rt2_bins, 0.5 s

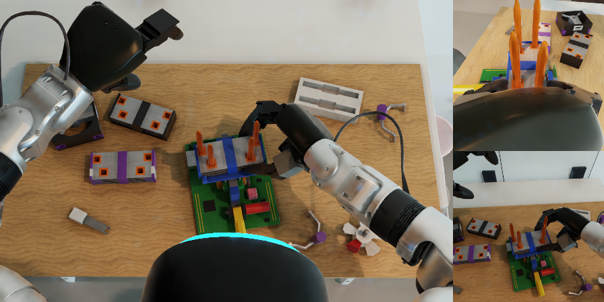R 320 2 86, -22 84 -50, 97 25 0, 43, tips -31 57 136, -32 108 128, -56 40 57. L 380 128 225, 41 -39 -82, 56 -60 57, 69, tips 9 43 133, 9 124 137, 43 42 57. Camera 0 0 859, 38 4 -92, 9 -100 -1

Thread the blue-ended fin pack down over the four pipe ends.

0 128 128 128 129 128 129 90 128 124 128 127 130 128 128 128 128 128 128 128 128 128 128 53 128 128 128 128 128 128 128 128 128
